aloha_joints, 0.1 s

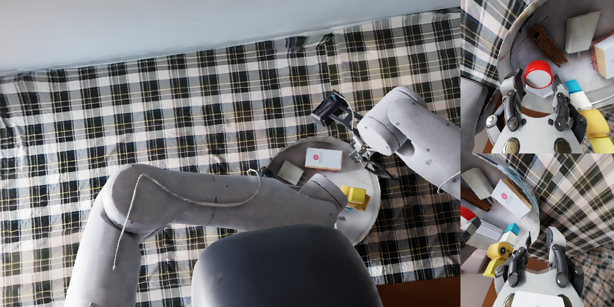R joints -31 -33 23 -105 -24 6 86, 365 -267 102, -1 -1 -100, 64 -77 0, 31. L joints 6 -102 23 -81 -148 37 62, 246 -117 52, 2 2 -100, 66 -75 0, 56. Camera 175 31 1277, 18 -2 -98, -11 -99 0
[0.098, -1.789, 0.403, -1.409, -2.578, 0.644, 1.074, 0.46, -0.534, -0.570, 0.402, -1.831, -0.415, 0.104, 1.500, 0.26]

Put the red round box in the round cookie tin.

[0.140, -1.806, 0.433, -1.360, -2.532, 0.649, 1.040, 0.13, -0.534, -0.570, 0.402, -1.831, -0.415, 0.104, 1.500, 0.25]
